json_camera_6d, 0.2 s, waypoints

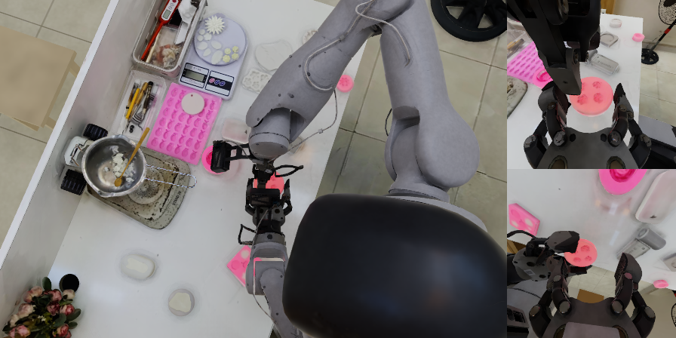R 21 -1 1130, -6 34 94, 6 -94 34, 93. L 39 33 1149, 1 -87 50, 100 1 0, 82. Camera 1235, 0 -18 -98
{"right": {"position": [0.021, -0.001, 1.130], "rotation": [-0.996, -0.080, -0.033, 0.064, -0.938, 0.340], "gripper": 0.093}, "left": {"position": [0.039, 0.033, 1.149], "rotation": [0.008, -0.501, -0.865, 1.000, 0.008, 0.004], "gripper": 0.082}}

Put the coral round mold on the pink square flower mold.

{"right": {"position": [-0.006, -0.005, 1.150], "rotation": [-0.962, -0.251, -0.108, 0.215, -0.939, 0.269], "gripper": 0.107}, "left": {"position": [0.034, 0.075, 1.142], "rotation": [0.010, -0.496, -0.868, 0.999, -0.031, 0.029], "gripper": 0.065}}
